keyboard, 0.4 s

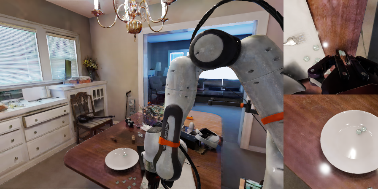R 53 606 535, 0 100 -1, -46 -1 -89, 18. Camera 621, 0 20 98, 100 0 0

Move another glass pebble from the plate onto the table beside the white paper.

> f4 x17
